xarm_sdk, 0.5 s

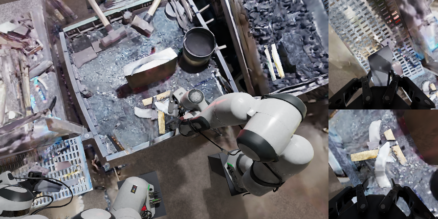R 394 -55 119, 7 13 -99, 93 -37 1, 76. L 175 705 324, 1 0 -100, 90 -44 1, 66. Camera 198 92 1304, 18 -5 -98, -25 -97 0
right.set_servo_cartesian([393.7, -54.9, 118.5, 179.1, -8.2, 68.6])
right.set_gripper_position(722)
left.set_servo_cartesian([175.0, 705.0, 324.5, 179.2, -0.2, 63.8])
left.set_gripper_position(630)

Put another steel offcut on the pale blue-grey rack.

right.set_servo_cartesian([396.4, -34.9, 80.6, 180.2, -8.7, 67.6])
right.set_gripper_position(723)
left.set_servo_cartesian([153.3, 865.7, 296.0, 180.4, 0.0, 86.8])
left.set_gripper_position(380)
